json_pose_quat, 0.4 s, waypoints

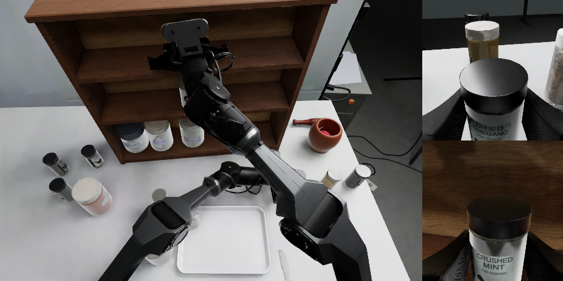R 522 35 454, 98 20 -7, 20 -98 -1, 43. L 351 -280 59, -13 -98 -17, -99 14 -2, 43. Camera 9 -3 778, 58 -2 -81, -6 -100 -2
{"right": {"position": [0.522, 0.035, 0.454], "rotation": [0.073, -0.730, -0.070, -0.676], "gripper": 0.043}, "left": {"position": [0.351, -0.280, 0.059], "rotation": [0.479, 0.498, -0.582, 0.429], "gripper": 0.043}}

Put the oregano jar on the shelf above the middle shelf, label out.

{"right": {"position": [0.529, 0.035, 0.444], "rotation": [0.069, -0.730, -0.071, -0.676], "gripper": 0.064}, "left": {"position": [0.350, -0.280, 0.062], "rotation": [0.480, 0.501, -0.581, 0.425], "gripper": 0.000}}
